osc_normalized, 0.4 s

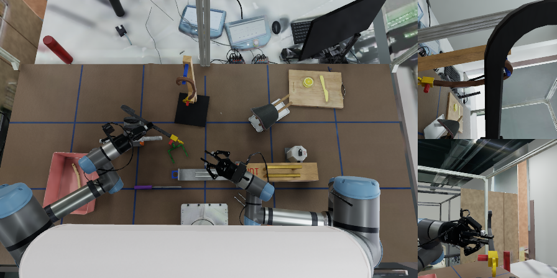R 324 -12 401, 51 86 8, 86 -51 0, 33. L 460 229 407, 58 -81 -9, -8 -17 98, 14. Camera 146 -32 1460, 23 0 -97, -1 -100 0

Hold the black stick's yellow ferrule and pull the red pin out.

[0.025, 0.030, -0.004, -0.001, 0.004, -0.003, 0.40, -0.005, -0.034, 0.012, -0.031, 0.014, -0.011, 1.00]
